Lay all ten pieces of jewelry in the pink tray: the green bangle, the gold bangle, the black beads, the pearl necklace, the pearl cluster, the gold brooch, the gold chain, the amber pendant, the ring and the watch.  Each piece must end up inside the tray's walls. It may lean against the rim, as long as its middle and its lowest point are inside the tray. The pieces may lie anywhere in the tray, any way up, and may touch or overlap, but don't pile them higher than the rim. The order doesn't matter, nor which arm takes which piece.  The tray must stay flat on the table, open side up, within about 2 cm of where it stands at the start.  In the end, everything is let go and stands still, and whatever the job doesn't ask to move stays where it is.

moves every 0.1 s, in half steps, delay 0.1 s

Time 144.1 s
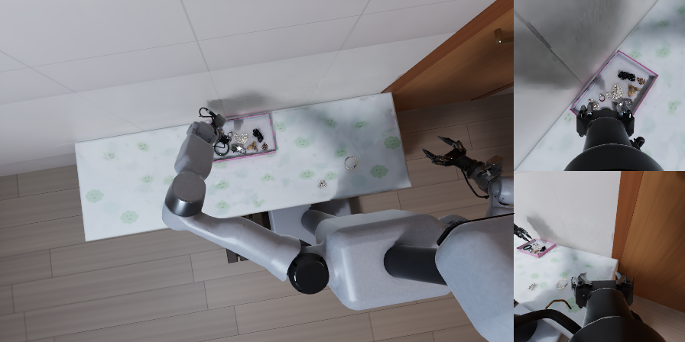C585 R678765304456562565584503554088e692709167 L467806319520596522574500433053e455666242

L528500486500506500500
L526500487500506500500
L528500486500506500500
L528500486500506500500
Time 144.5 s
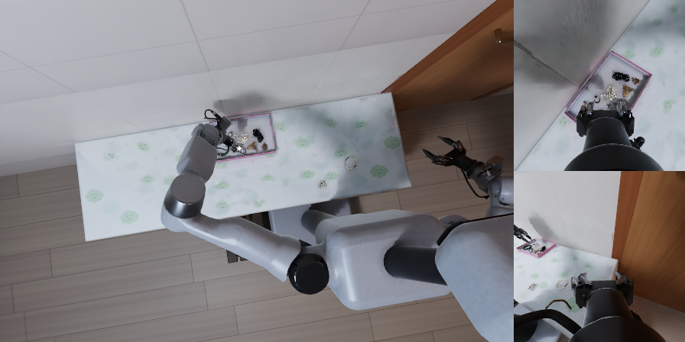C585 R678765304456562565584503554088e692709167 L472806317520596521571500430053e454665241

L529500484500508500500
L526500485500506500500
L526500485500506498500
L526500487500506500500
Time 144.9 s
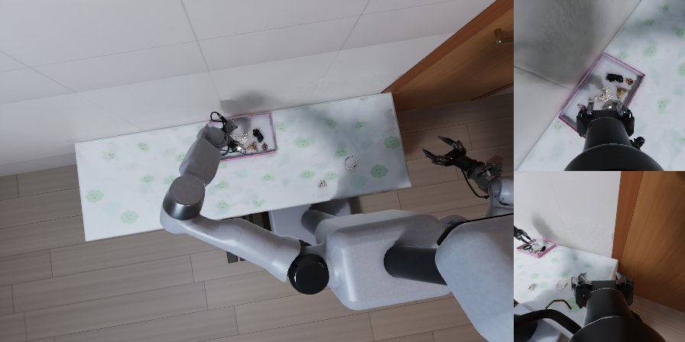C585 R678765304456562565584503554088e692709167 L477806314522596520568500427053e454664241

L526500487502506500500
L530500486502508498500
L528502484500506498500
L528500486500506500500
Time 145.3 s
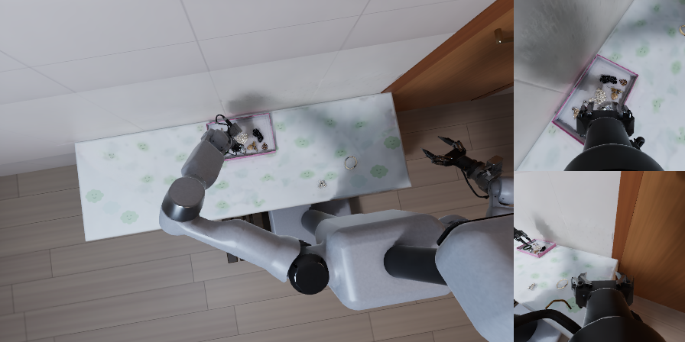C585 R678765304456562565584503554088e692709167 L482806311523595520565500424053e454664240

L528500486500508500500
L526500487500506500500
L526500487500506500500
L528500484500506500500
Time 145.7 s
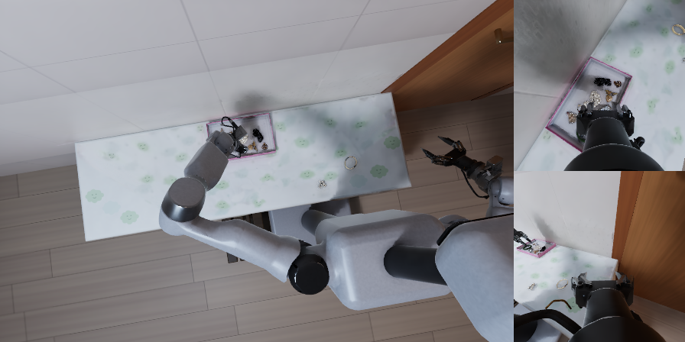C585 R678765304456562565584503554088e692709167 L487806309524595519562500421053e454664240

L526500485500506500500
L528500484500506500500
L526500487500506500500
L528500486500508498500
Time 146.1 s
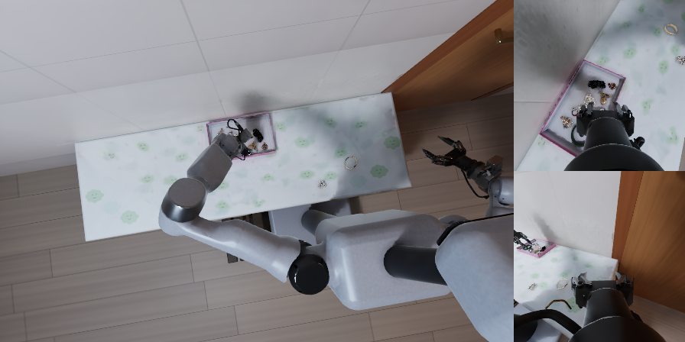C585 R678765304456562565584503554088e692709167 L493806306525595518559500419053e454663240

L528500486500508500500
L528500486502506500500
L528500486500506500500
L528500484500506498500
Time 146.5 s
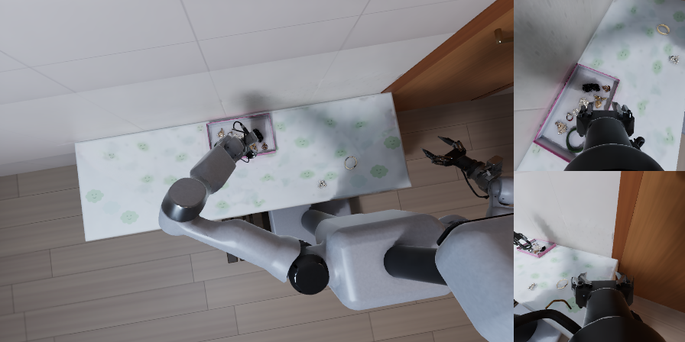C585 R678765304456562565584503554088e692709167 L498806303527595518555500416053e454663240

L528500486500508500500
L528502486500508500500
L528500486500508500500
L528500486500506500500
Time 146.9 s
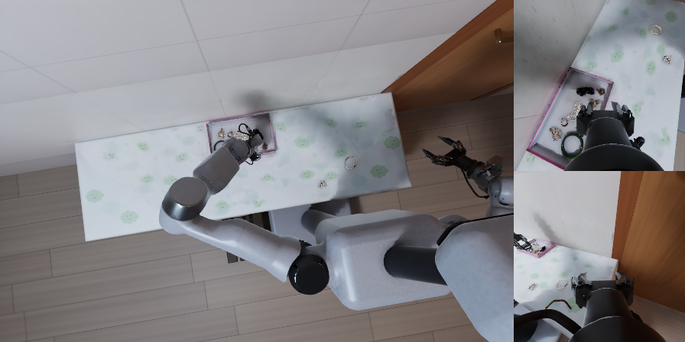C585 R678765304456562565584503554088e692709167 L503806301528595517551500414053e454663241

L529502484500506498500
L528502484500506498500
L528502484500508500500
L529502484500508500500
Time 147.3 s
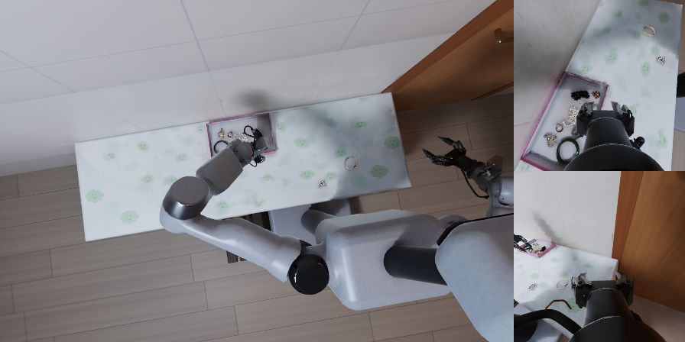C585 R678765304456562565584503554088e692709167 L508806299529594516548500412053e454663241

L529502484500506500500e498508500
L527502482500506500500e498508498
L530500486502506498500
L530502486500508498500
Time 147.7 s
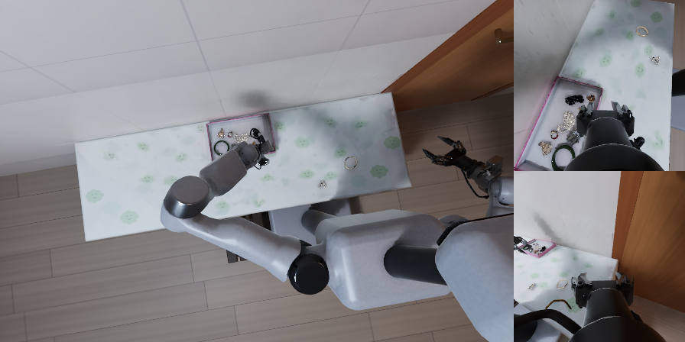C585 R678765304456562565584503554088e692709167 L513807296530594515544500410053e455664242

L529502484500508498500
L530500486500506500500
L530500486500506500500
L532500486500508498500
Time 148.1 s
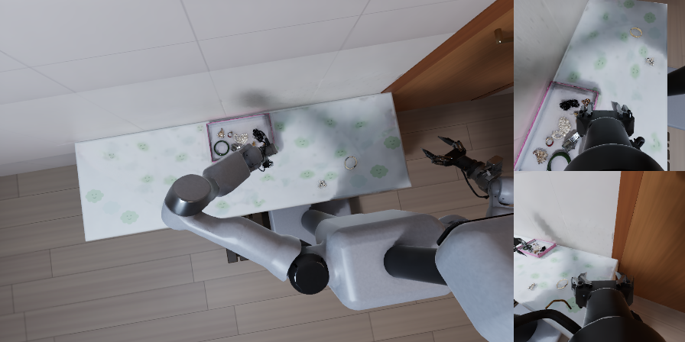C585 R678765304456562565584503554088e692709167 L518807293531594514540500408053e455664243

L530502486500508498500
L530500486502506498500
L532500486502506500500
L531500484500508500500
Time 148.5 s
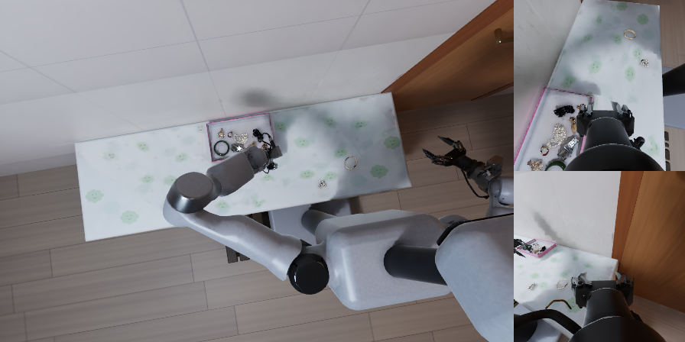C585 R678765304456562565584503554088e692709167 L524807291532594513536500407053e456665245

L531500484500508498500
L528502486500506498500
L528502486500506500500
L530500486500508500500
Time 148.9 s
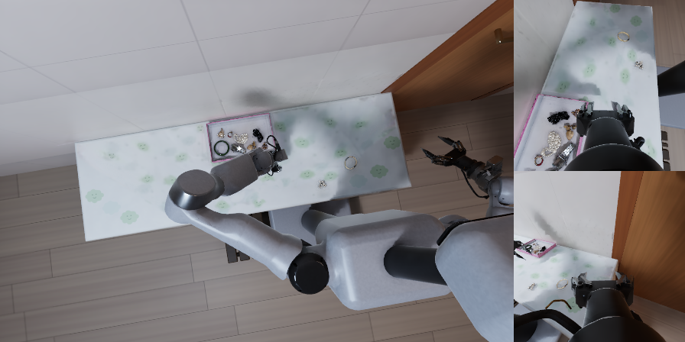C585 R678765304456562565584503554088e692709167 L529807288533594511532500405053e457666247

L531500484500508498500
L530500486500508498500
L530500486500508500500
L530500486500506500500
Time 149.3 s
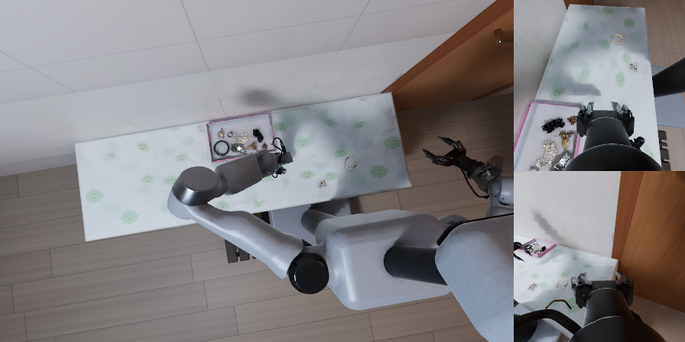C585 R678765304456562565584503554088e692709167 L535807285534593510527500404053e459666249

L529500484500506498500e503512506
L528502484500506498500
L528502484500506500500
L530500486500508500500
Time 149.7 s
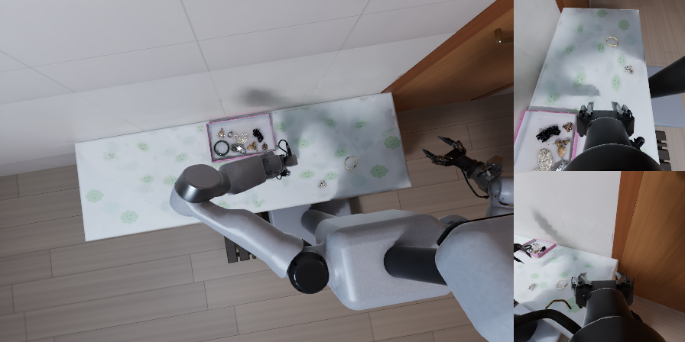C585 R678765304456562565584503554088e692709167 L540807283535593508524500403053e460668251

L532500486500508498500
L530500486502508498500
L529500484502506500500
L529500484500506500500
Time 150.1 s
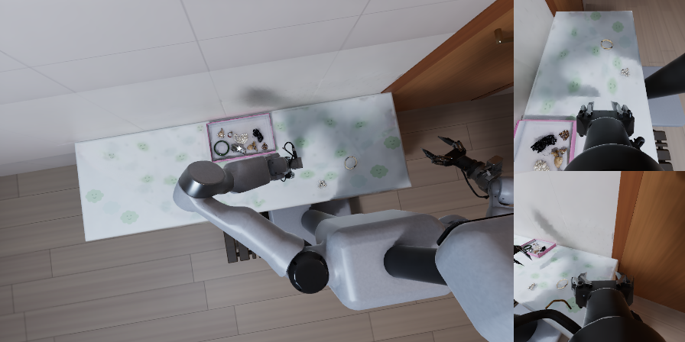C585 R678765304456562565584503554088e692709167 L545807280536593507519500402053e461669254

L531500482498508498500
L528500486500506498500
L528500484500506498500
L529502484500508500500
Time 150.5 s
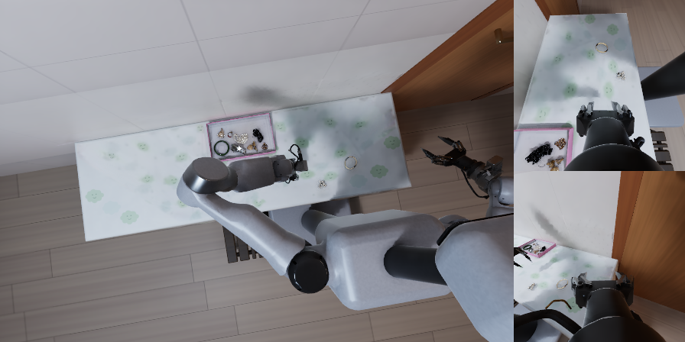C585 R678765304456562565584503554088e692709167 L550807277537593506515500401053e463670257

L530502486500508500500
L531500484500506498500
L528500484500506498500e521498524
L529500484500508500500e526496528
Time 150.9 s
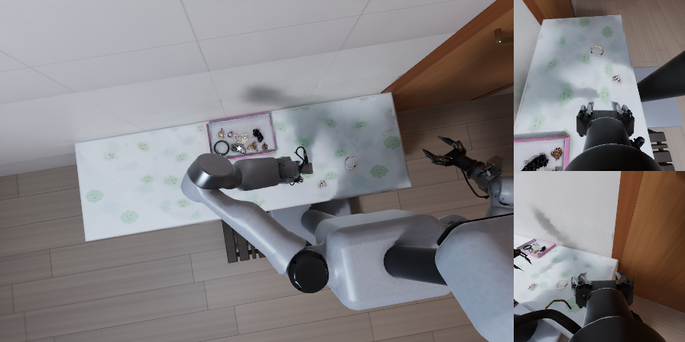C585 R678765304456562565584503554088e692709167 L556808275538592504511500401053e466672260

L528500486500508500500
L526500487500506500500
L528500484500506498500
L529500482500506498500
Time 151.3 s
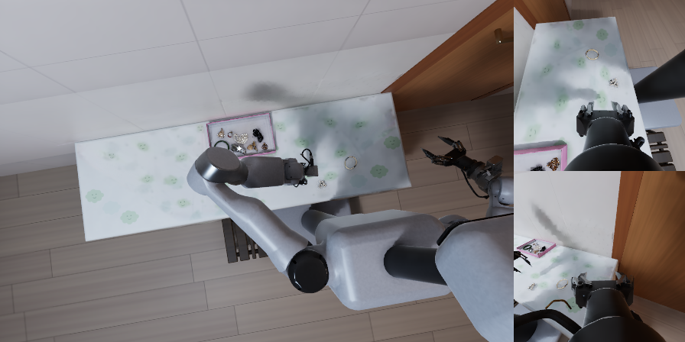C585 R678765304456562565584503554088e692709167 L561808272538592502506500400053e470672265

L529500484500506498500e528498527
L531500484500508500500e532496530
L528500484500508500500
L526500485500506500500
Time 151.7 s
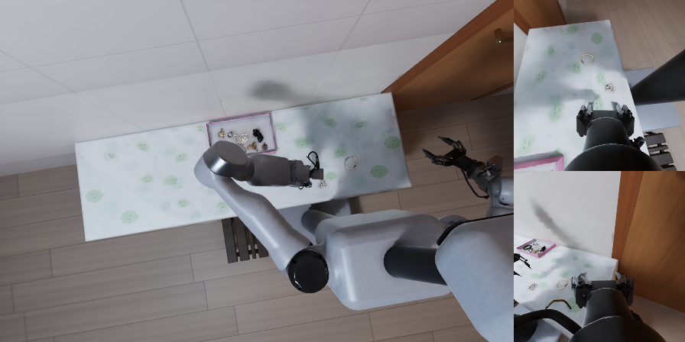C585 R678765304456562565584503554088e692709167 L567808269539592501502500400053e475673269

L528500484500506498500
L529500484500508498500e529498525
L526500487500506498500e532494526
L520500490500506500500
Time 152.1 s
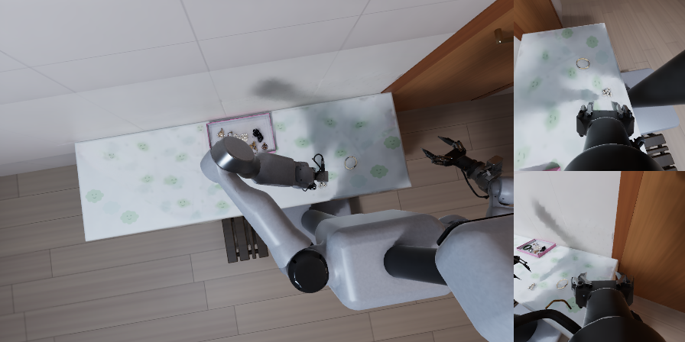C585 R678765304456562565584503554088e692709167 L572808266540592499498500400053e479673272

L517500491
L517500493500504500500
L518500490500504500500
L517500491500504500500e523496516
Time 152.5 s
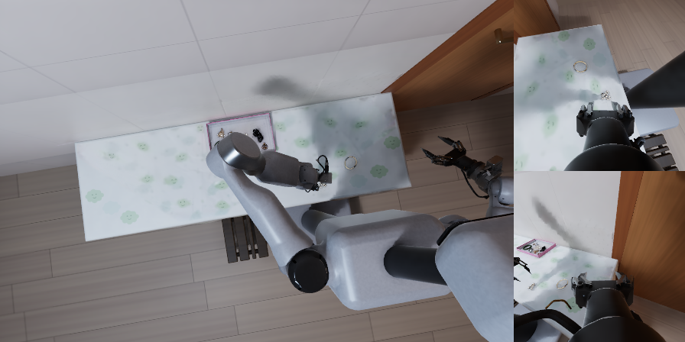C585 R678765304456562565584503554088e692709167 L575808265540592498495500400053e483673275

L517500491e526492517
L511500494500504500500
L509500494
L509500494500504498500
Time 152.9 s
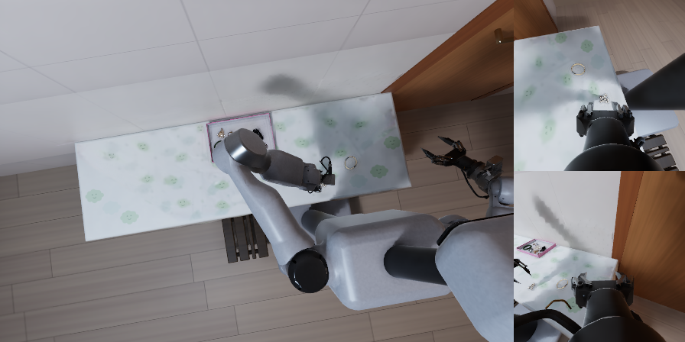C585 R678765304456562565584503554088e692709167 L578808264540592497493500400053e486673278

L511500494
L511500494
L509500496500502500500e518496511
L509500496e518496511
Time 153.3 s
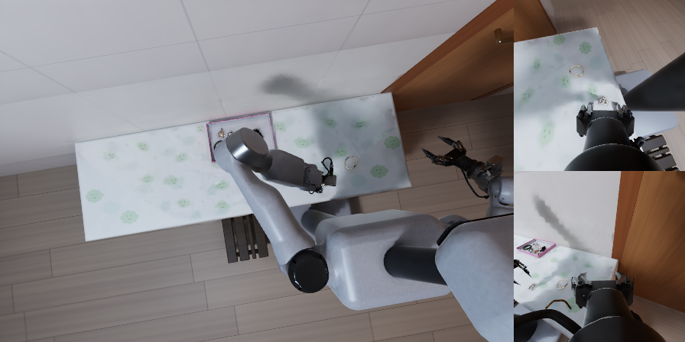C585 R678765304456562565584503554088e692709167 L579808262540591496492499400053e488673279

L510500498502504500500
L509500496
L509502496
L511502494500504500500
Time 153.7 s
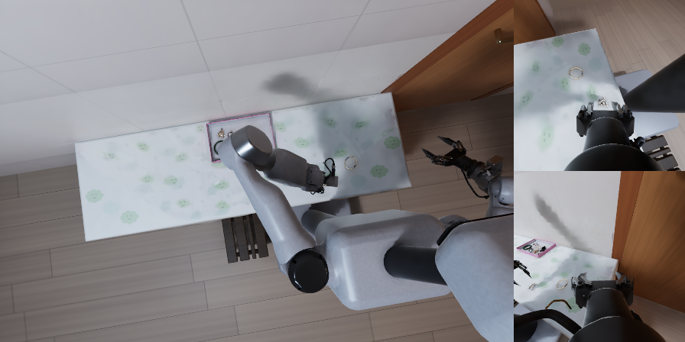C585 R678765304456562565584503554088e692709167 L581808262540591496490500400053e490673280

L507500495
L504500499
hold
hold
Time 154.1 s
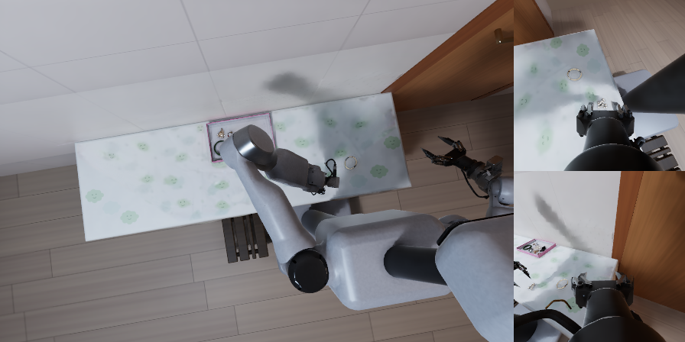C585 R678765304456562565584503554088e692709167 L582808261540591496489500401053e491674281

hold
L500512502500498500500
L498524502500494500500
L496528501500492500500
L496528499
L498530498
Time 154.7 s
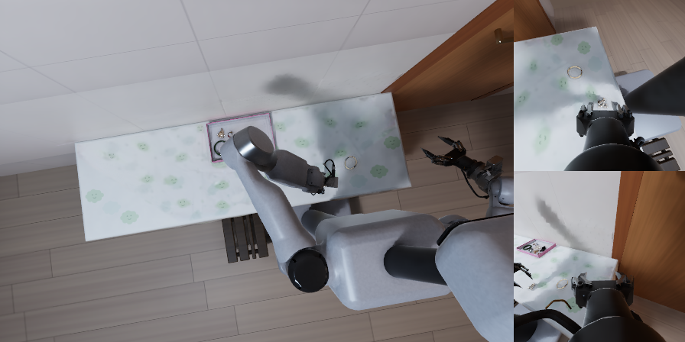C585 R678765304456562565584503554088e692709167 L582812261541591497492500400053e491677281

L498532502
L500524500
L498522500
L500524500
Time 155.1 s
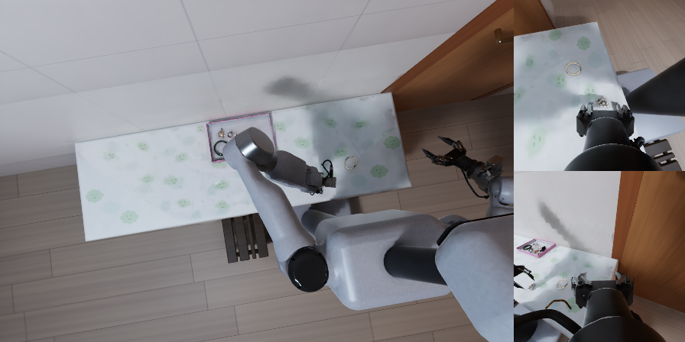C585 R678765304456562565584503554088e692709167 L582817262541591497493500400053e492681281

L500522500
L500514500
L500506500500500500495e511498506
L498504500500500500495e509496504
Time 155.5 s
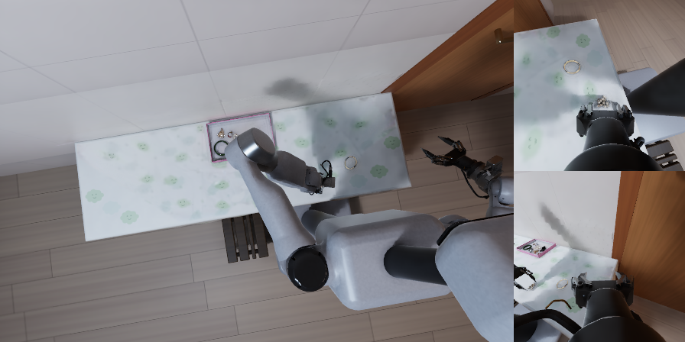C585 R678765304456562565584503554088e692709167 L582820261541591497493500400052e493684281

L498502502500500500492
L498500502500500500492
L498500502500500500492
L498500502500500500492
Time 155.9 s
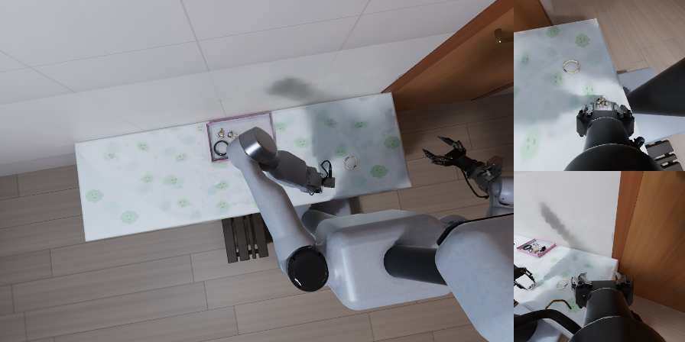C585 R678765304456562565584503554088e692709167 L582821261541591497493500400043e494683282

L498500500500500500492
L500500500500500500492
L500500500500500500492
L500500500500500500492
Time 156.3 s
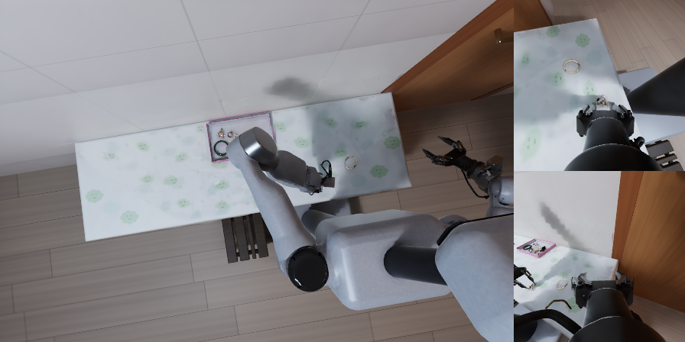C585 R678765304456562565584503554088e692709167 L582821261541591497493500400033e494683282

L500500500500500500492
L500500500500500500492
L500500500500500500495
L500500500500500500495
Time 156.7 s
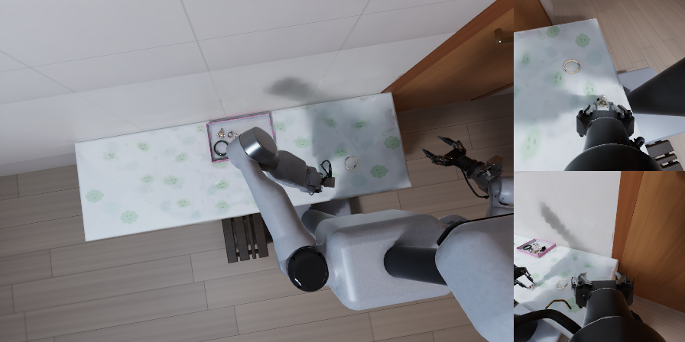C585 R678765304456562565584503554088e692709167 L582821261541591497493500400029e494683282

L500490500500500500506
L500482500
L500474498
L502470498
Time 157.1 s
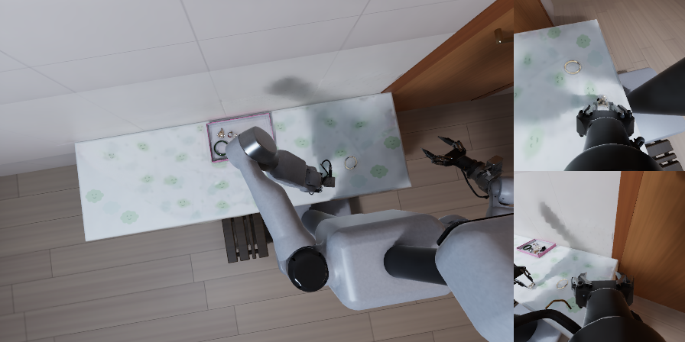C585 R678765304456562565584503554088e692709167 L581819262540591497493500400029e494681282

L502468498
L504478497
L504478497
L502472498
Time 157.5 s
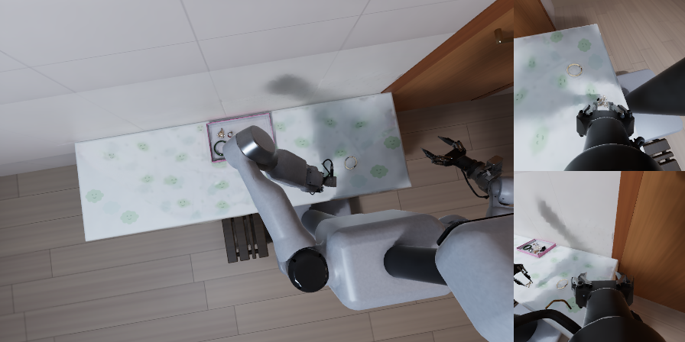C585 R678765304456562565584503554088e692709167 L582814262541591497493500400029e492677281

L502466498
L502468498
L502480498
L502492498
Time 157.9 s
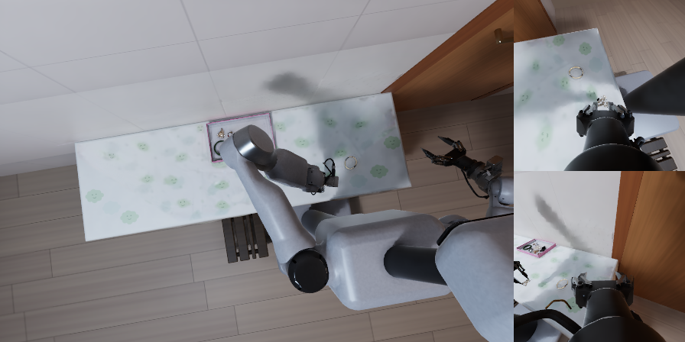C585 R678765304456562565584503554088e692709167 L582809262541591497493500400029e491673281

L501498496
L501498496
L502498498
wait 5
L491496508
L483494516500496500500
L478492523
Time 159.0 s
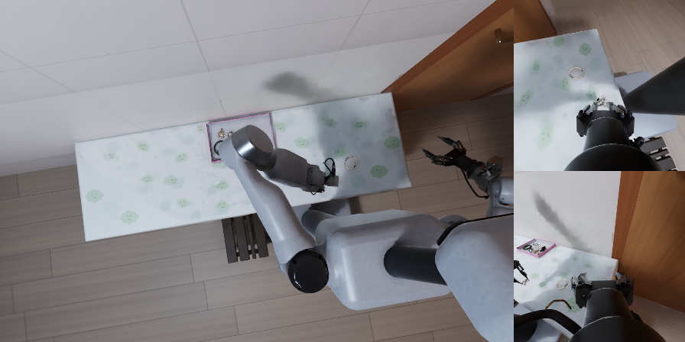C585 R678765304456562565584503554088e692709167 L581807262541591497493499400029e490672280

L477492519500496500500
L481494520502496500500
L480496520502496502500
L480496520500496500500
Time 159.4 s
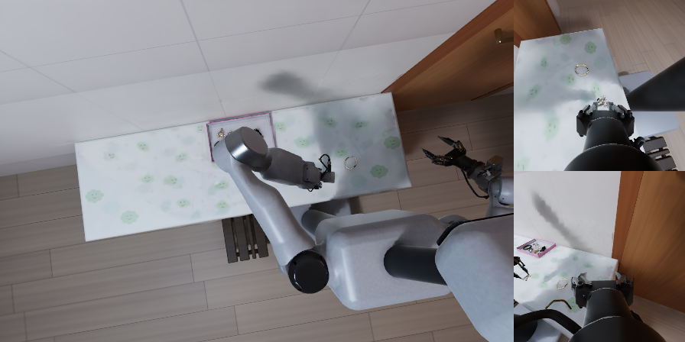C585 R678765304456562565584503554088e692709167 L577806266541591498496500400029e487669278

L478496523500494500500
L474498525
L476498525500496500500
L475498527500494500500
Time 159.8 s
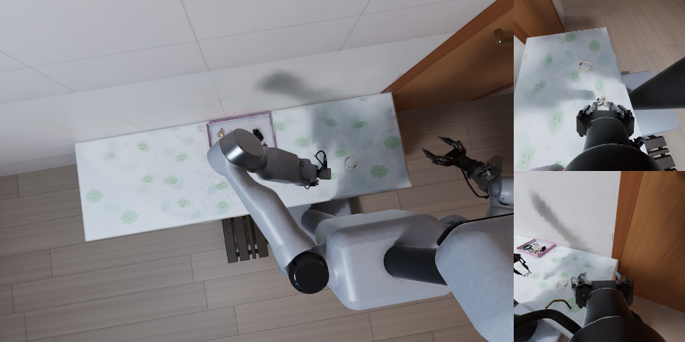C585 R678765304456562565584503554088e692709167 L573805270541591499499499400029e484667276

L475500527502494502500
L480500520
L480500520500496500500e483498487
L476500525e479498484
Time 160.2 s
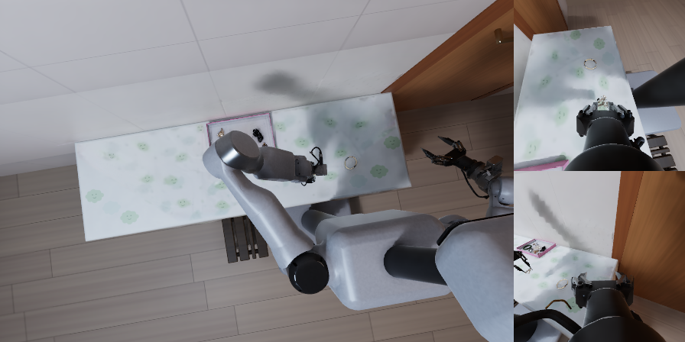C585 R678765304456562565584503554088e692709167 L569804273540591500502499400029e481665274

L477500529502494500500
L479500529502494500500
L477500527
L475502527502496502500
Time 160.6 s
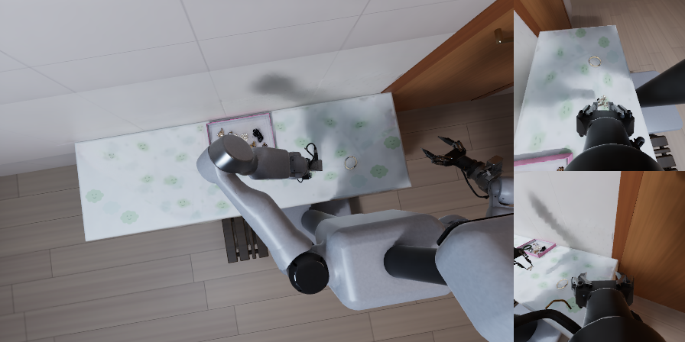C585 R678765304456562565584503554088e692709167 L565804278541591502505499400029e478664271

L475502527502494502500
L480502520
L478502523500496500500
L476502523500494500500
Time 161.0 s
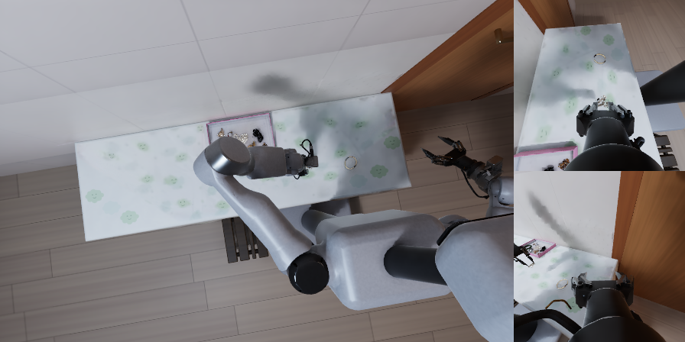C585 R678765304456562565584503554088e692709167 L561804282541591503508500400029e476663270

L473502528502494502500
L474500525500496500500
L476500525500496500500
L473502528502494502500
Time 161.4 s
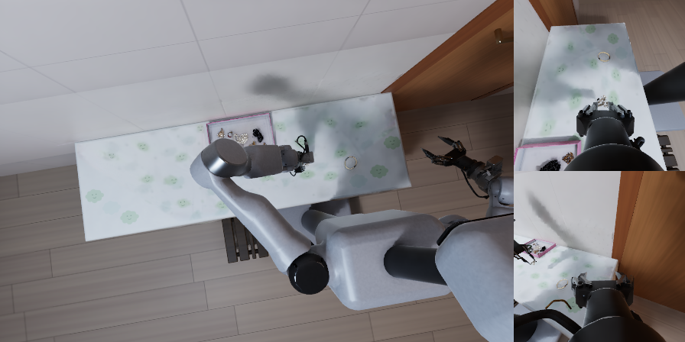C585 R678765304456562565584503554088e692709167 L557804286541591504511499401029e474662268

L474502525
L478502521500496500500
L478502523500494500500
L476502523
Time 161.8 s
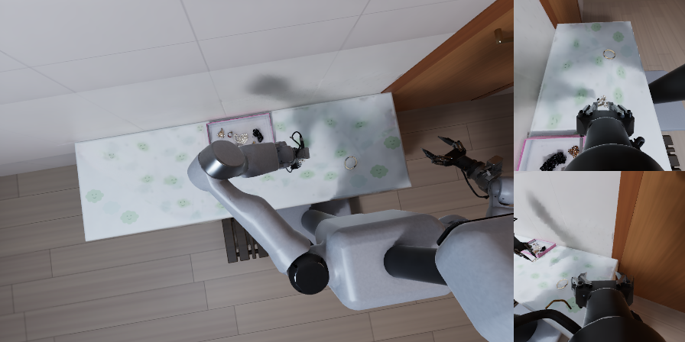C585 R678765304456562565584503554088e692709167 L553804290540591506515500401029e473661266

L474502525502496502500
L473500528502494502500e488502488
L474500525e487504486
L475502527500494500500
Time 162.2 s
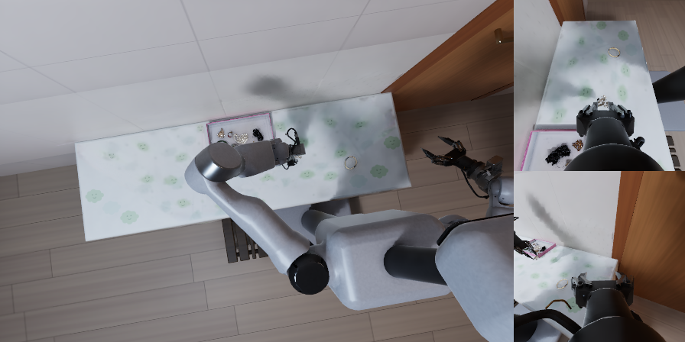C585 R678765304456562565584503554088e692709167 L548804294540591507518500402029e471661265

L476502525
L480502520500496500500
L480502522502496500500
L478500523502494500500
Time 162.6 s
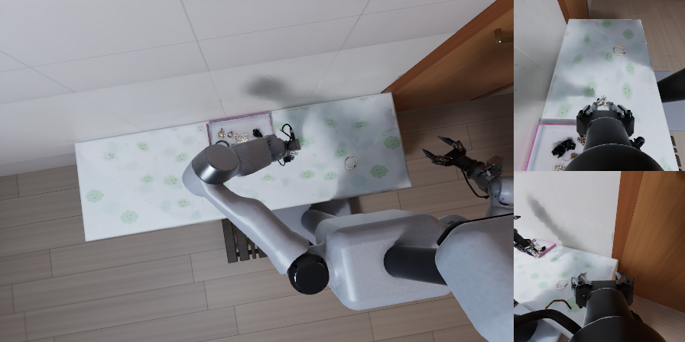C585 R678765304456562565584503554088e692709167 L544804298540591508521499402029e470661263

L474502523
L474502523500496502500
L473502528500494502500
L474500525
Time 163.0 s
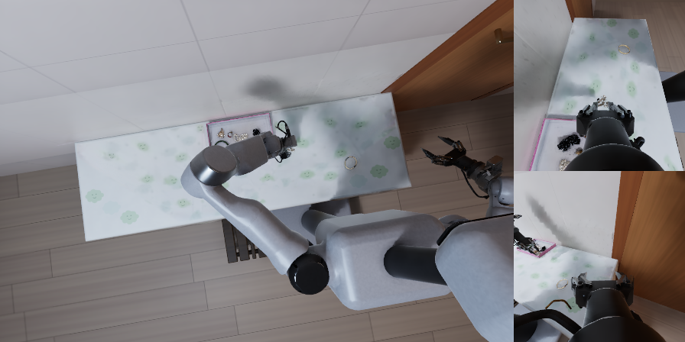C585 R678765304456562565584503554088e692709167 L540804302539591509524500403029e469661262

L474500525502494500500
L478500523
L476502521500496500500
L476502523500496500500
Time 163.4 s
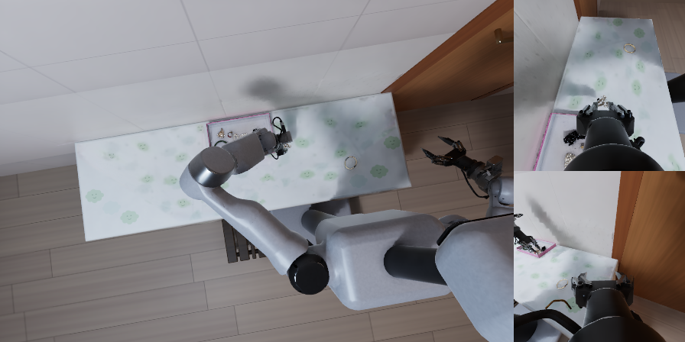C585 R678765304456562565584503554088e692709167 L536804306539591511527500404029e468661261

L474502525500494502500
L474502523
L474502523500496500500
L474500525502494500500e493508493
